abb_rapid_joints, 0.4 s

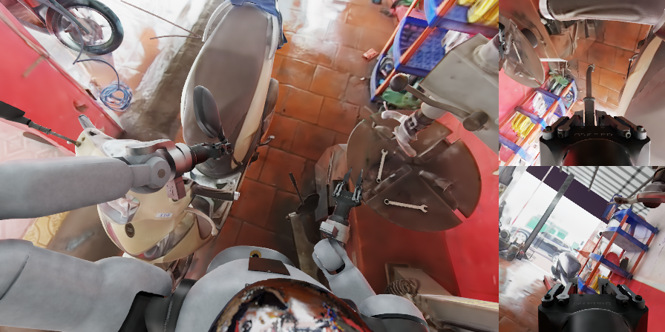R joints -97 58 8 116 -14 -5 53, 420 -294 182, 95 -28 16, -32 -79 52, 31. L joints 80 56 -24 -140 20 10 -6, 415 133 290, 58 -48 -66, 19 87 -46, 19. Camera 95 34 962, 36 4 -93, 12 -99 0
T_ROB_R: MoveAbsJ [-96.6,57.8,7.5,115.9,-13.5,-5.2,53.0], vmax, fine, tool0;
T_ROB_R: g_MoveTo 31.4;
T_ROB_L: MoveAbsJ [80.4,56.2,-23.5,-140.0,20.3,10.1,-6.2], vmax, fine, tool0;
T_ROB_L: g_MoveTo 19.5;

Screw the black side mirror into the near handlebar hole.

T_ROB_R: MoveAbsJ [-98.0,56.8,14.8,119.8,1.2,-7.9,47.4], vmax, fine, tool0;
T_ROB_R: g_MoveTo 32.3;
T_ROB_L: MoveAbsJ [67.3,58.4,-11.3,-137.4,32.3,-2.0,-16.8], vmax, fine, tool0;
T_ROB_L: g_MoveTo 0.0;
